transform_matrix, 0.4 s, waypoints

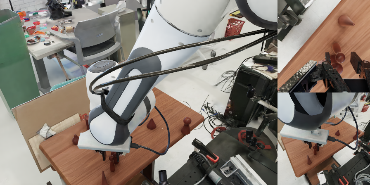R 471 186 70, 0 0 -100, 71 71 0, 41. Camera 25 443 713, 61 -51 -60, -64 -77 0
matrix: -0.708 0.706 -0.001 0.471 0.706 0.708 0.002 0.186 0.002 0.000 -1.000 0.070; gripper: 0.041

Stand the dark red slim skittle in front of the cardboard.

matrix: -0.708 0.706 -0.001 0.471 0.706 0.708 0.001 0.186 0.002 0.000 -1.000 0.065
